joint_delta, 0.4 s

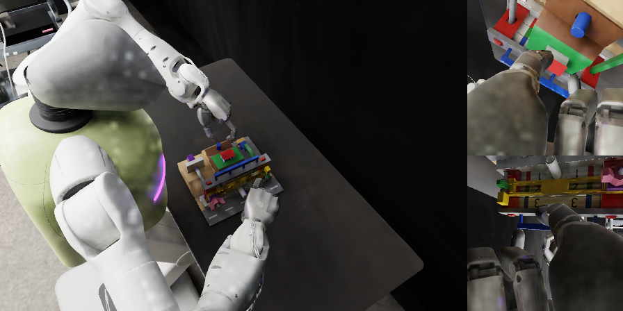R joints 27 -78 30 113 -123 -33 3, 386 -186 152, 43 53 -73, -75 -24 -61, 27, tips -42 -75 199, -38 -108 198, -20 -74 103, 1 -77 96, 20 -84 87. L joints 109 -48 -41 109 -74 -3 -5, 400 50 159, -14 -40 -90, 93 -36 1, 31, tips -46 73 200, -43 112 199, -20 74 102, 0 76 96, 18 82 86. Camera 68 -598 1023, 30 52 -80, 86 -50 0

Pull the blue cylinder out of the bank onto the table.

R500500500500500500500502t500499500 L481472497511502493477502t500501500i500499500
